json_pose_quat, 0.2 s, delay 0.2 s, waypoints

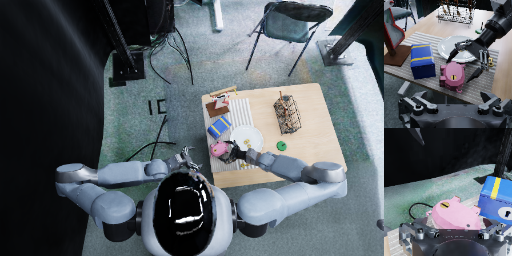R 339 -198 42, 36 74 -57, 90 -43 1, 102. L 288 -70 136, 35 -68 -64, -89 -46 1, 99. Camera 33 -9 1393, 31 -2 -95, -2 -100 1
{"right": {"position": [0.339, -0.198, 0.042], "rotation": [0.243, -0.749, -0.473, -0.395], "gripper": 0.102}, "left": {"position": [0.288, -0.070, 0.136], "rotation": [0.222, 0.774, -0.469, 0.361], "gripper": 0.099}}

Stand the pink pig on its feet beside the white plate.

{"right": {"position": [0.344, -0.189, 0.034], "rotation": [0.244, -0.750, -0.472, -0.395], "gripper": 0.062}, "left": {"rotation": [0.224, 0.773, -0.470, 0.362], "gripper": 0.101}}
